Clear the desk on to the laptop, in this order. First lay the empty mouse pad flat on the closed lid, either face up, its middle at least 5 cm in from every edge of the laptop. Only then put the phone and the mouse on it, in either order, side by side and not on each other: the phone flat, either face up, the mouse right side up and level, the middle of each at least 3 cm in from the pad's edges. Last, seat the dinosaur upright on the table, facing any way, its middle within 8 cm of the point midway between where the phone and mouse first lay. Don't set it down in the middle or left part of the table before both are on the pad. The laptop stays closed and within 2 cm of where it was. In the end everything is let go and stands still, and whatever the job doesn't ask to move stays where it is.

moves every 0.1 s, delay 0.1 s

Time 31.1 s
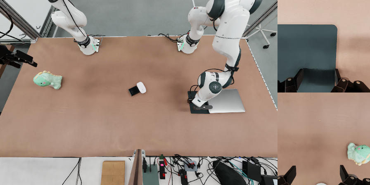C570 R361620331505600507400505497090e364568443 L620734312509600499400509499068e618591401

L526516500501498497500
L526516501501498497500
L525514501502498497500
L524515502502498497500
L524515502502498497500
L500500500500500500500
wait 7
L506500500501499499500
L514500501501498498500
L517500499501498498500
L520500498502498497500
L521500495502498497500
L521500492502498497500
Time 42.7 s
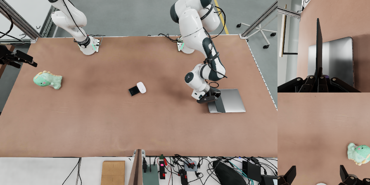C570 R361620331505600507400505497090e364568443 L658707312578557475441580497004e574602419

L529509489498504497496
L514506488498504496496
L503501488498504496496
L498495488497504496496
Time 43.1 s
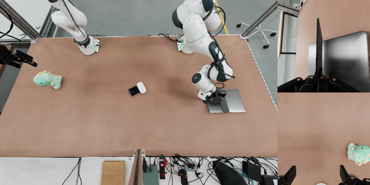C570 R361620331505600507400505497090e364568443 L667712313578557475440580499004e576605414

L496491487497503497496
L496489487496503497496
L496488487496502497496
L496488487496502497496
L496488487496502497496
L496488487496502497496
L496488487496502497496
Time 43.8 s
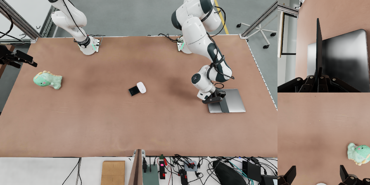C570 R361620331505600507400505497090e364568443 L666712312578557474441580499004e575606413

L497489489497502497496
L498491492498502497496
L500494496
L501497498
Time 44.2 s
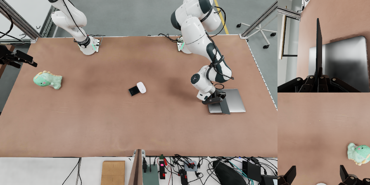C570 R361620331505600507400505497090e364568443 L665710310578555472442581498004e575607414

L502497499
L501498499
L500498499
hold
